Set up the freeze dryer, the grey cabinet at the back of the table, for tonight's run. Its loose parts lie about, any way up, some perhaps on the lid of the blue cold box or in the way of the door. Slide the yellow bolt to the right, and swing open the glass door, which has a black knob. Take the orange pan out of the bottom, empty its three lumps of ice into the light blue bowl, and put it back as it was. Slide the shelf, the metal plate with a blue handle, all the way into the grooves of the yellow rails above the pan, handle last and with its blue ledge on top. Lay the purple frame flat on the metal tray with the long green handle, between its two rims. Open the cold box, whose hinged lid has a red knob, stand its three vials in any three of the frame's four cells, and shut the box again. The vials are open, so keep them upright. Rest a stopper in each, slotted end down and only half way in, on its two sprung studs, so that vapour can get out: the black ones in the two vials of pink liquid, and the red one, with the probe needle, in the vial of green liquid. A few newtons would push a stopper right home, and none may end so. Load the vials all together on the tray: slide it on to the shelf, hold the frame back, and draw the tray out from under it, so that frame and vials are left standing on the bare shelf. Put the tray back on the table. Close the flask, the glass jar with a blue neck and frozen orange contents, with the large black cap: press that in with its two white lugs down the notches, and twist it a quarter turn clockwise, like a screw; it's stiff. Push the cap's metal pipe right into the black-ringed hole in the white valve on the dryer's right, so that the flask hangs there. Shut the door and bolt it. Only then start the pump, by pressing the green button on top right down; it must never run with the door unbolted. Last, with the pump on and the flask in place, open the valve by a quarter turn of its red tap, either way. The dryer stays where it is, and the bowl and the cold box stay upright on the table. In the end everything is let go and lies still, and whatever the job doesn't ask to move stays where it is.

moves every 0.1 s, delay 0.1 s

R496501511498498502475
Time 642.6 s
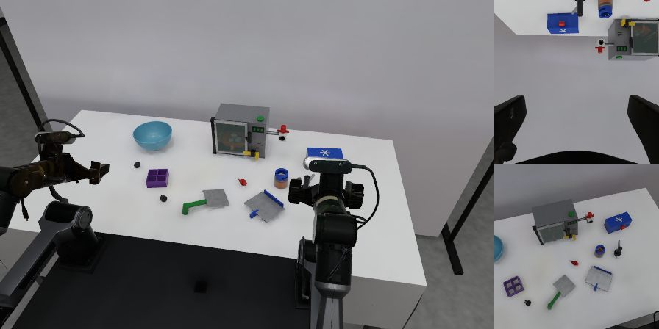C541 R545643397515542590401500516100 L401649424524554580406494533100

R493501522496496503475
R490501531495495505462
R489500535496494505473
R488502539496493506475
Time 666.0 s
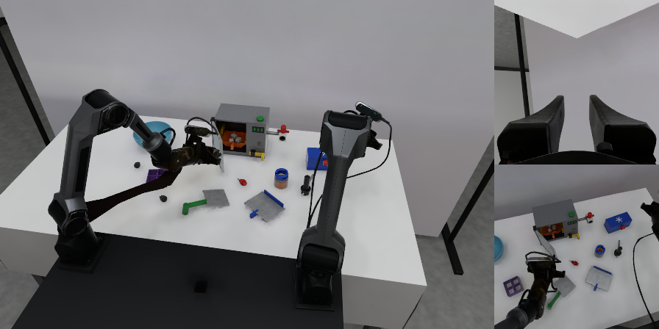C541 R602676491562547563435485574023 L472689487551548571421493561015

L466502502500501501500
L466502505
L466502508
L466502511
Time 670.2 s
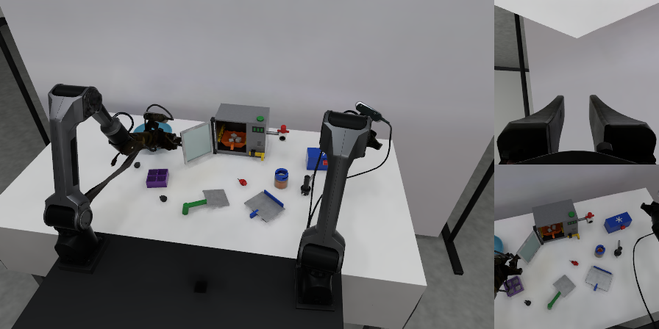C541 R602676491562547563435485574023 L438690508551549571421494561033

hold
hold
hold
hold
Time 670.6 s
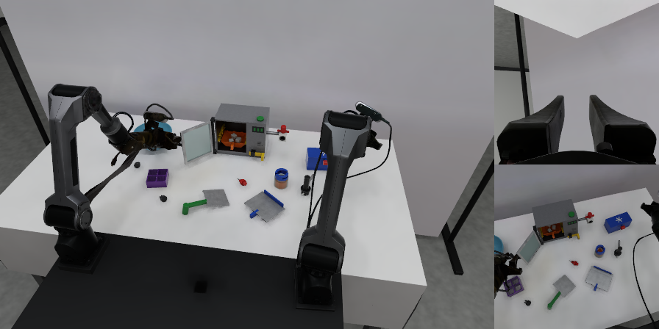C541 R602676491562547563435485574023 L438689508551549571421493561033

hold
L494495491
L487489481
L489488469
L495489462499499500500
L500491466
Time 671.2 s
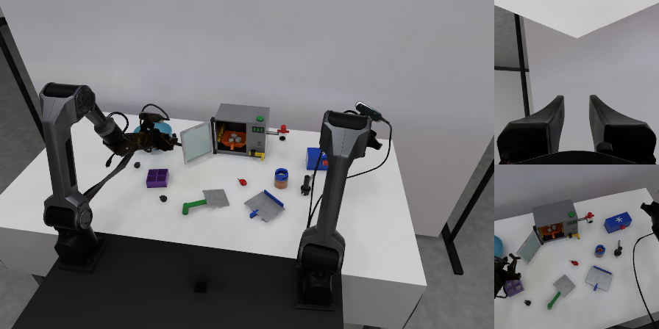C541 R602676491562547563435485574023 L435686499550551570421493561033

L510493469
L519496469
L524498469
L529504485502498500500
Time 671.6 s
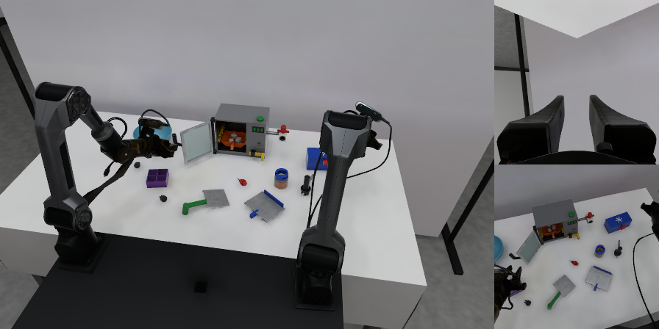C541 R602676491562547563435485574023 L440685488550551570421494561033

L533509502503496501500
L535513513503495501500
L535516521504494501500
L533516525504493501500
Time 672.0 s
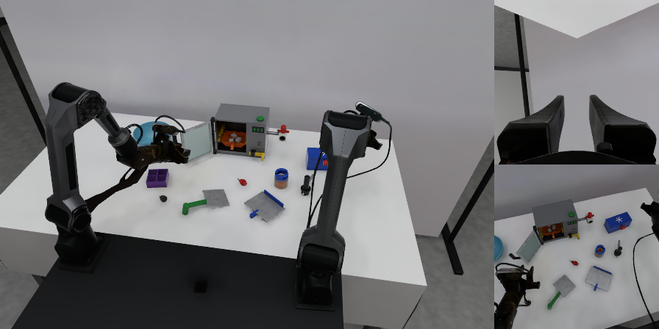C541 R602676491562547563435485574023 L452689489546551572419491558033

L533517527505493501500
L522511520504494501500
L522511520504494500500
L524513522505492500500
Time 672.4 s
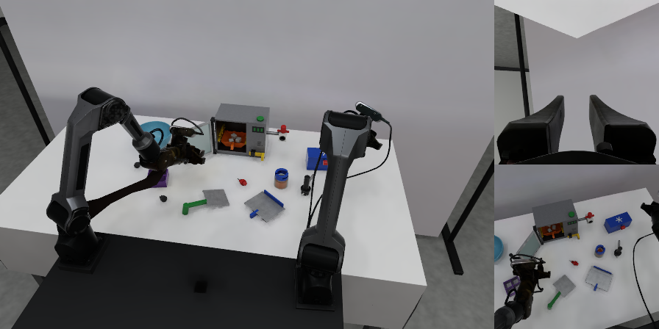C541 R602676491562547563435485574023 L461694495540550577416488552033

L530516526505491499500
L521512518504493500500
L521512519504492499500
L524513522505491498500
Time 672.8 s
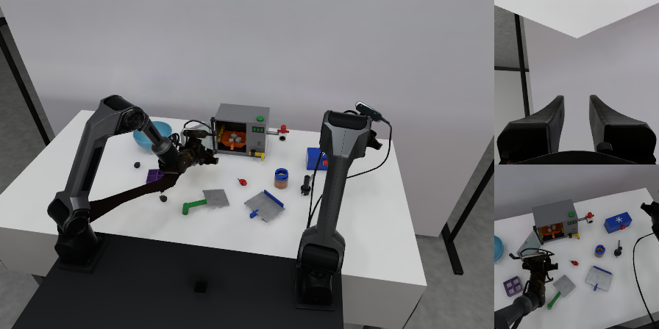C541 R602676491562547563435485574023 L469699502534547581412486545033

L530516525506489497500
L521512518505492498500
L517511516504492497500
L516510516504492497500
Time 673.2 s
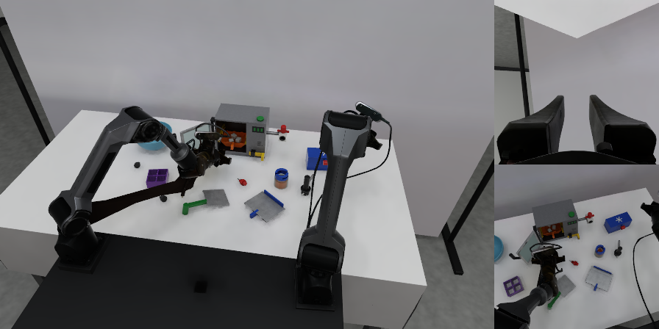C541 R602676491562547563435485574023 L477704508528543586408486536033

L517509517504491496500
L515508514503492497500
L510507511503494498500
L508505510503495498500
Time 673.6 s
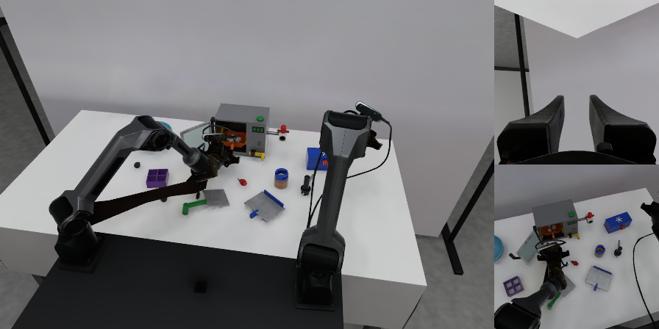C541 R602676491562547563435485574023 L483707512522540589405490528033

L506505509503496498500
L506504508503496498500
L505504507502496498500
L505503506502497498500
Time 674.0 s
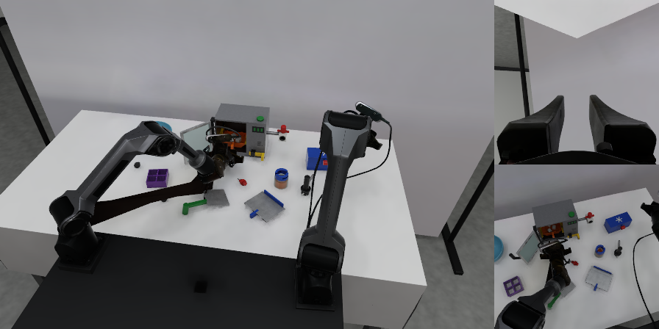C541 R602676491562547563435485574023 L485709514519539590403492524033

L505503506502497499500
L504503506502497499500
L502502504
L500501503
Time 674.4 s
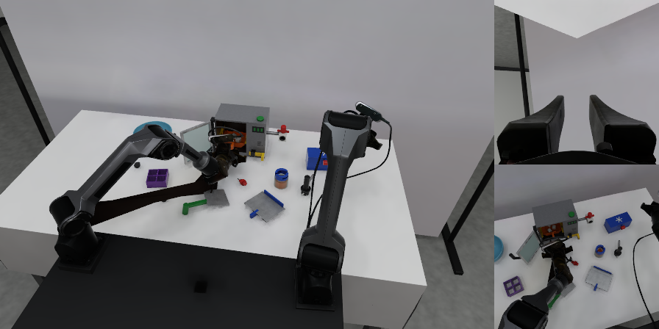C541 R602676491562547563435485574023 L487710515518538591403494522033

L499500502
L499500502
L499500502
L499500502
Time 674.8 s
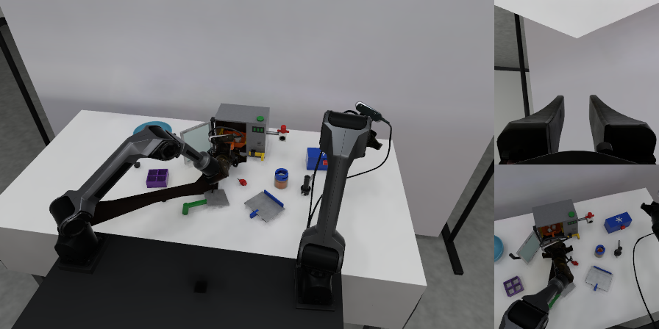C541 R602676491562547563435485574023 L487710515517538591403494521033

hold
hold
hold
hold
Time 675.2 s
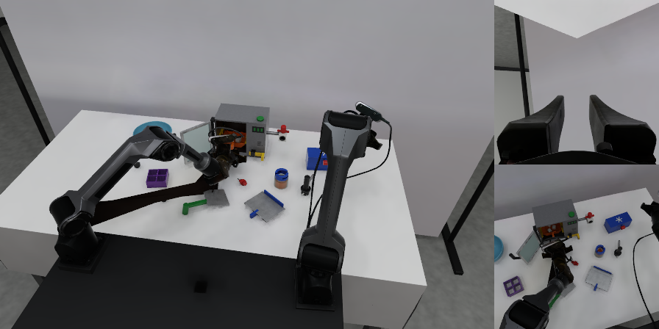C541 R602676491562547563435485574023 L487710516517537591402493520033

hold
L502501507
L502503513
L502504517
L501506515
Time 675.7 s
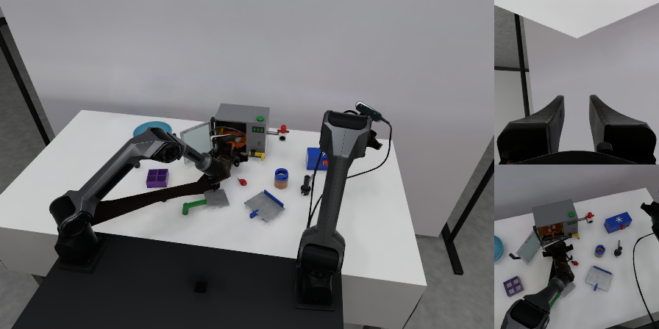C541 R602676491562547563435485574023 L488710518517535592402493521033

L499506514
L499507511
L499506508
L499506507
